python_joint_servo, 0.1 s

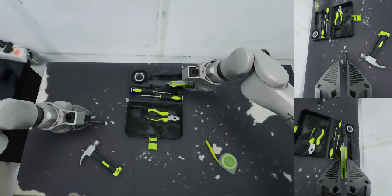R joints 2 -35 -78 -75 5 -30 60, 682 -96 92, 28 28 -92, 95 3 30, 19. L joints 1 80 82 -107 -11 16 -59, 528 303 84, 23 -27 -94, -97 6 -25, 28. Camera 330 56 808, 37 1 -93, 1 -100 -1
right.servo_j([0.038, -0.617, -1.366, -1.302, 0.089, -0.518, 1.045])
right.gripper.move(0.019)
left.servo_j([0.019, 1.398, 1.423, -1.875, -0.199, 0.285, -1.028])
left.gripper.move(0.028)

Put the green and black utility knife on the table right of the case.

right.servo_j([0.021, -0.706, -1.357, -1.381, 0.098, -0.517, 1.046])
right.gripper.move(0.014)
left.gripper.move(0.029)
